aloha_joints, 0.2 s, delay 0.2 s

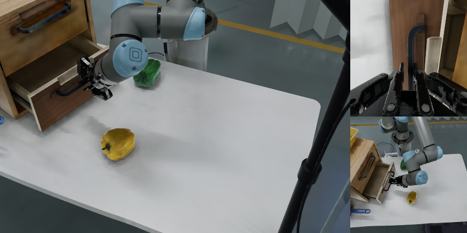R joints 139 -120 -87 -95 56 49, 557 221 118, 13 -70 -71, 13 -69 71, 20. Camera 895 1075 929, -42 -54 -73, -79 61 0
[2.433, -2.101, -1.517, -1.657, 0.986, 0.861, 0.22]

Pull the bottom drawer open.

[2.473, -2.139, -1.456, -1.702, 1.008, 0.900, 0.22]
